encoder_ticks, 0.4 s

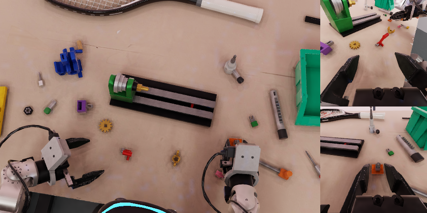R joints 4 -16 -1 -33 18 49 -1, 287 -154 26, 86 14 -50, 16 -99 -1, 34. L joints 23 40 15 -20 -30 17 -59, 185 161 44, 52 -76 -40, -75 -63 22, 82. Camera 81 -19 936, 27 6 -96, 22 -98 0
2097,1868,2042,1670,2258,2608,2042,34,2304,2507,2218,1826,1710,2245,1382,82

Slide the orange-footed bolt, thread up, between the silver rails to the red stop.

2079,1875,2044,1703,2254,2594,2042,29,2304,2507,2218,1826,1710,2245,1382,82
